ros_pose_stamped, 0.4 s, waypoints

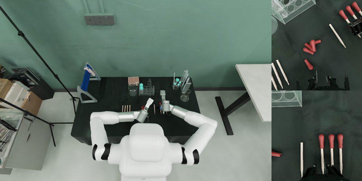R 464 -164 36, 37 2 -93, 4 -100 0, 16. L 385 -7 72, 45 -8 -89, -40 -91 -12, 22. Camera -120 35 1283, 53 3 -85, 4 -100 -1
right_pose: {position: {x: 0.4641, y: -0.1643, z: 0.0356}, orientation: {x: -0.982, y: -0.022, z: -0.189, w: 0.004}}
right_gripper: {position: 0.0156}
left_pose: {position: {x: 0.3849, y: -0.0067, z: 0.0724}, orientation: {x: -0.949, y: 0.213, z: -0.234, w: 0.010}}
left_gripper: {position: 0.0224}

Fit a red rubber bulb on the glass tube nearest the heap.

right_pose: {position: {x: 0.4521, y: -0.1213, z: 0.0589}, orientation: {x: -0.983, y: -0.011, z: -0.181, w: 0.003}}
right_gripper: {position: 0.0163}
left_pose: {position: {x: 0.3959, y: 0.0100, z: 0.0709}, orientation: {x: -0.971, y: 0.113, z: -0.209, w: 0.012}}
left_gripper: {position: 0.0218}
